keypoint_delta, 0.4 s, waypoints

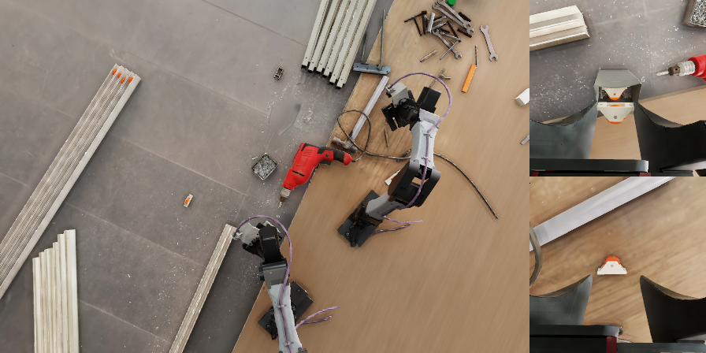R 490 1391 292, -21 88 41, 82 -7 56, 70. L -6 1319 -159, -33 88 36, 60 -10 79, 50. Camera 1449, 0 100 4, 100 0 0

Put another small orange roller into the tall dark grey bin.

R500500500496500498503499503 L503510502485499491501496511
